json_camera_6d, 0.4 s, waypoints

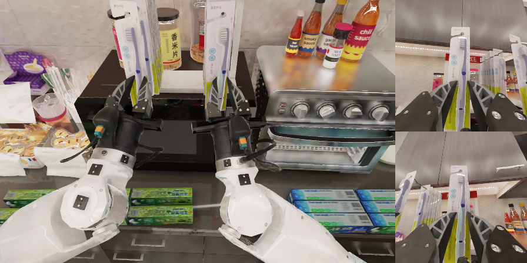R 52 -103 502, -11 -96 26, 99 -9 11, 20. L -124 -108 507, 16 -91 38, 98 11 -15, 20. Camera 696, 0 -74 -68
{"right": {"position": [0.052, -0.103, 0.502], "rotation": [0.084, -0.271, -0.959, 0.990, -0.088, 0.112], "gripper": 0.020}, "left": {"position": [-0.124, -0.108, 0.507], "rotation": [-0.092, -0.397, -0.913, 0.983, 0.110, -0.147], "gripper": 0.020}}

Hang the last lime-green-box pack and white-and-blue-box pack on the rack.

{"right": {"position": [0.052, -0.113, 0.513], "rotation": [0.086, -0.272, -0.958, 0.990, -0.087, 0.114], "gripper": 0.000}, "left": {"position": [-0.123, -0.117, 0.517], "rotation": [-0.089, -0.396, -0.914, 0.985, 0.103, -0.141], "gripper": 0.000}}
